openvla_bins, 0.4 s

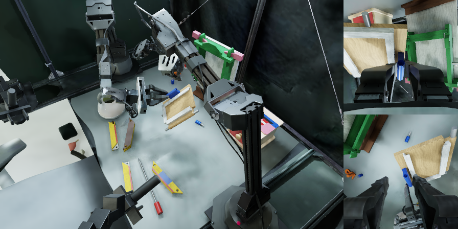R 28 -140 786, 24 51 82, -22 85 -47, 34. L -23 -72 874, 95 2 31, -16 -82 55, 11. Camera 794, -1 -65 -76

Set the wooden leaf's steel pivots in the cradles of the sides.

119 130 130 123 119 111 142 128 128 128 128 128 128 0
